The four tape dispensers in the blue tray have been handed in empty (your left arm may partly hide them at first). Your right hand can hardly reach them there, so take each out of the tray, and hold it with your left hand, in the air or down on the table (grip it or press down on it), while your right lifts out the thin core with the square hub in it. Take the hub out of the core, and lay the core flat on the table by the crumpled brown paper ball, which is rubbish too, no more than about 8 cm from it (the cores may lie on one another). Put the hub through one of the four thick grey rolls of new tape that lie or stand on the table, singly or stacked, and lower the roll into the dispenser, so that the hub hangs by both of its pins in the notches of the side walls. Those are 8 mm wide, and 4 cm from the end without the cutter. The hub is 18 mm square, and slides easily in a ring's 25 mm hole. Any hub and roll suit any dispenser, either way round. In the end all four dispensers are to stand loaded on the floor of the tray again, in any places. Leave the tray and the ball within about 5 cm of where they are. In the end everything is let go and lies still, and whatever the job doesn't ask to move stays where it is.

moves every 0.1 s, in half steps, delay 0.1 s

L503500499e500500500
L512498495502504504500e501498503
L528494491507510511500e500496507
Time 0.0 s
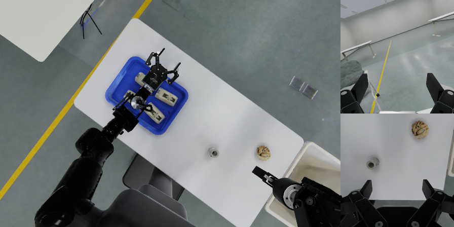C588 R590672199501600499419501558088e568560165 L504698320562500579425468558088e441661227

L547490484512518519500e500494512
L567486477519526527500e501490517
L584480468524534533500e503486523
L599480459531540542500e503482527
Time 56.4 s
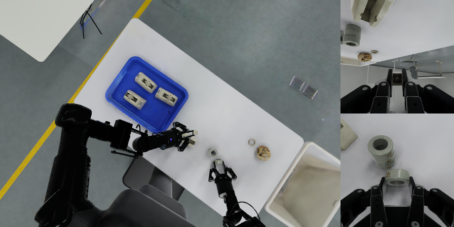C588 R565745195496572569400500494045e586643137 L529713233581557517520500402017e429645244

R500500496499498502516
hold
hold
hold
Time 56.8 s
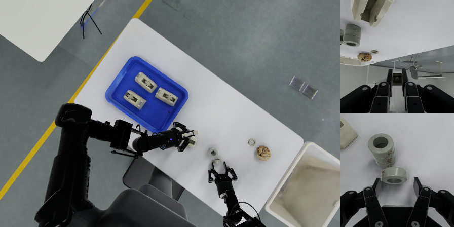C588 R565745194495572569400500494062e586643136 L529713233581557517520500402017e429645244

hold
R498490496
R498480492
R498472487
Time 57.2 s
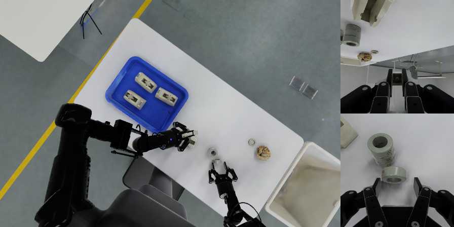C588 R565745194495573569400499493062e587643136 L529713233581557517520500402017e429645244

R501464487
R503462488e519472467
R503458488e520472463
R503456490
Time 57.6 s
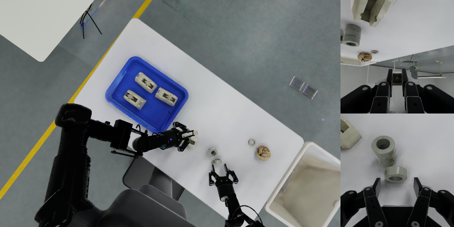C588 R565741192494572569400499493062e589640134 L529713233581557517520500402017e429645244

R501456491
R501454494
R500452496
R501448498
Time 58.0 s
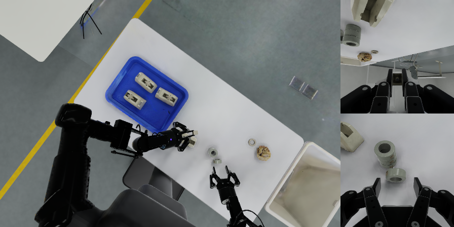C588 R565737191494573569400499493062e591637130 L529713233581557517520500402017e429645244

R502452501e515468471
R502464501e510476476
R502474504
R502486501
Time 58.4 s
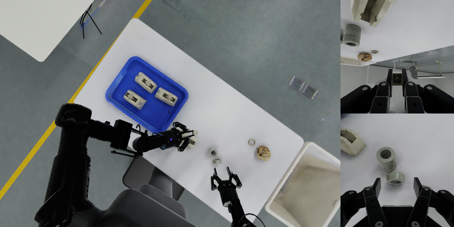C588 R565731191494572569400499493062e593633128 L529713233581557517520500402017e429645244

R500492500
R500496500
hold
hold
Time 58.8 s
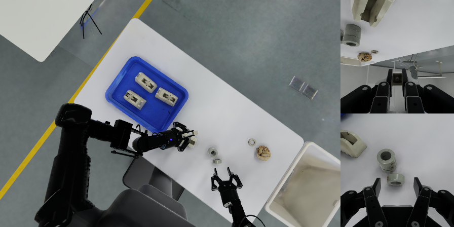C588 R565730191494572569400499493062e593632127 L529713233581557517520500402017e429645244

hold
hold
hold
R503502499498502499500e499500502
